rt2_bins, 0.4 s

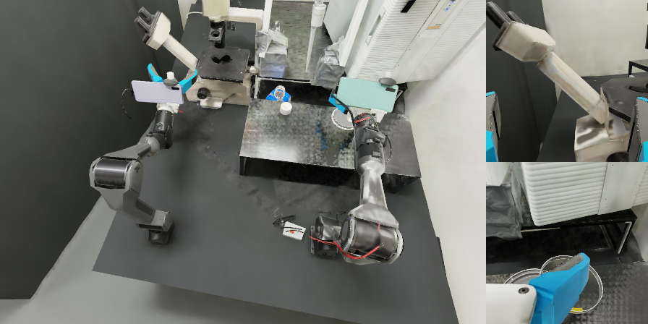R 435 -357 222, 87 -17 -47, -21 -98 -3, 127. L 545 289 220, 100 6 3, 6 -99 -10, 147. Camera -198 -4 907, 47 1 -88, 6 -100 2

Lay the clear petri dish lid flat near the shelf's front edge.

0 105 109 131 135 168 132 46 128 128 128 128 128 128 0
